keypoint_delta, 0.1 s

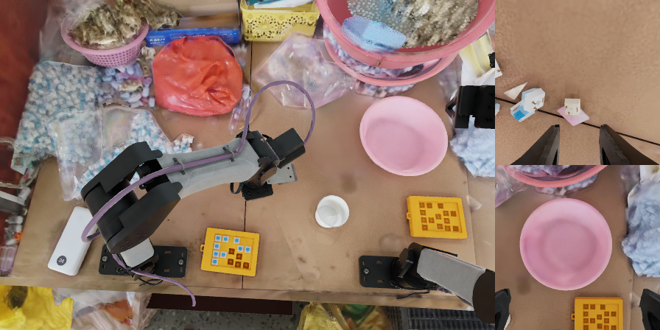R 409 543 288, 2 89 46, 100 0 -4, 90. L 8 804 227, -4 99 10, 22 11 -97, 26. Camera 842, 0 95 32, 100 0 0

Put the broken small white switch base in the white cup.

R500500500 L500522506500499512499497502
